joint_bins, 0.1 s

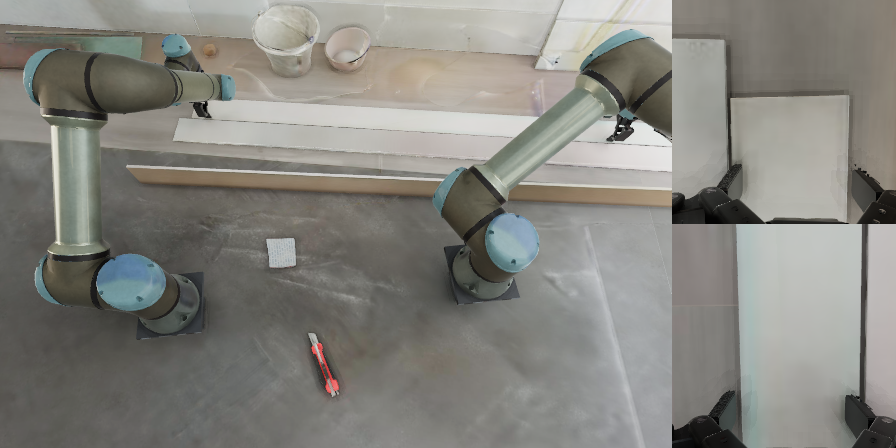R joints 26 -32 73 -137 -82 -140, 498 -1035 14, 16 -4 -99, -96 21 -16, 87. L joints 77 -36 81 -144 -90 90, 769 368 15, 15 -3 -99, 97 -21 16, 88. Camera -281 -13 1122, 42 -3 -91, -10 -99 -2

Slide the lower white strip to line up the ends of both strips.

127 123 132 129 127 126 254 131 127 128 131 127 131 255
